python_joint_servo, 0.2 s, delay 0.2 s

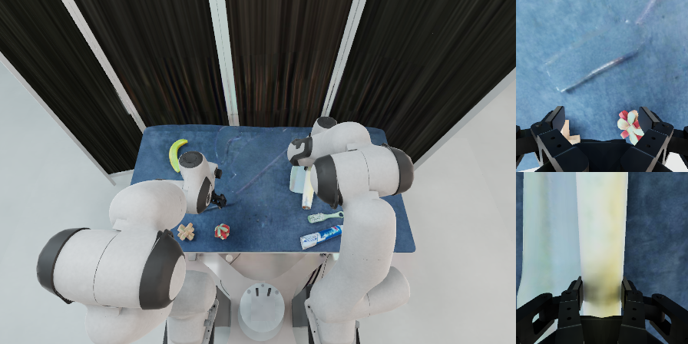R joints 12 29 -9 -124 10 152 -38, 557 -229 30, 0 0 -100, -21 -98 0, 38. L joints 0 -14 -9 -165 -5 151 -34, 345 205 123, 0 0 -100, -25 -97 0, 85. Camera -83 8 1139, 49 1 -87, 1 -100 0
right.servo_j([0.217, 0.499, -0.164, -2.171, 0.167, 2.656, -0.657])
right.gripper.move(0.038)
left.servo_j([0.007, -0.245, -0.157, -2.886, -0.089, 2.641, -0.596])
left.gripper.move(0.085)

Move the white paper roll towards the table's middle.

right.servo_j([0.259, 0.415, -0.175, -2.207, 0.139, 2.610, -0.604])
right.gripper.move(0.000)
